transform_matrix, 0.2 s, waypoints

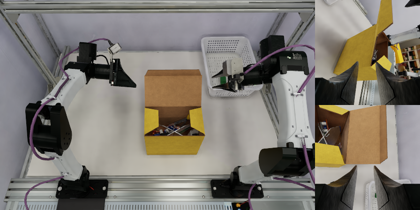R 278 -186 359, 18 89 -42, 90 3 44, 30. L 344 101 263, 4 -98 -18, -59 -17 79, 31. Camera -167 1 954, 51 1 -86, 0 -100 -1
right matrix: -0.407 0.896 0.178 0.278 0.459 0.033 0.888 -0.186 0.789 0.443 -0.425 0.359; gripper: 0.030
left matrix: 0.808 -0.587 0.044 0.344 -0.073 -0.174 -0.982 0.101 0.584 0.791 -0.184 0.263; gripper: 0.031

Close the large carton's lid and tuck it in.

right matrix: -0.428 0.886 0.179 0.273 0.417 0.018 0.909 -0.183 0.802 0.464 -0.377 0.375
left matrix: 0.788 -0.614 0.038 0.342 -0.066 -0.147 -0.987 0.103 0.612 0.775 -0.156 0.277; gripper: 0.032
